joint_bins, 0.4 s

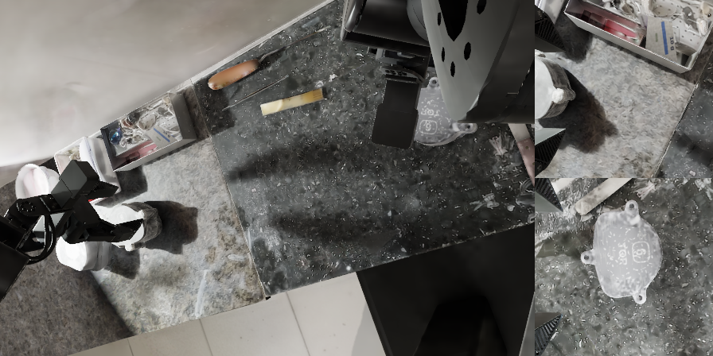R joints 68 -152 -21 -99 -10 -4 25, 395 -225 88, 2 5 -100, 53 85 5, 103. L joints 85 108 58 -109 38 52 -34, 364 405 111, 0 0 -100, -90 -43 0, 84. Camera 246 -295 851, 9 45 -89, -31 -83 -46

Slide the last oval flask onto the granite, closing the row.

130 125 127 131 145 124 136 255 128 128 128 128 128 128 128 209
